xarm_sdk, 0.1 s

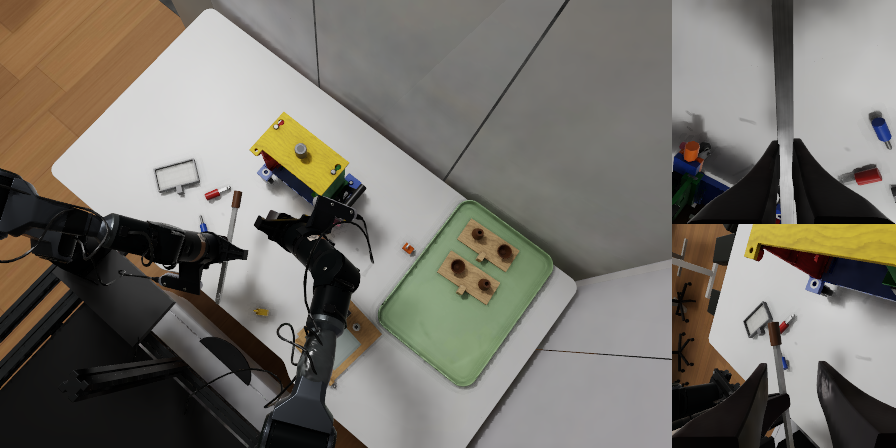R 303 -18 243, 11 72 -68, 37 -67 -65, 35. L 190 57 124, 27 -13 -96, -44 86 -24, 10. Camera 204 -239 1191, 16 14 -98, 64 -77 0
right.set_servo_cartesian([303.0, -18.0, 242.7, -136.6, -19.9, 11.0])
right.set_gripper_position(302)
left.set_servo_cartesian([190.1, 56.7, 124.4, -166.0, 10.0, -150.3])
left.set_gripper_position(83)

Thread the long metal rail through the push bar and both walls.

right.set_servo_cartesian([304.0, -16.0, 234.5, -136.8, -19.0, 10.6])
right.set_gripper_position(310)
left.set_servo_cartesian([195.5, 37.6, 143.6, -165.2, 14.1, -159.2])
left.set_gripper_position(0)
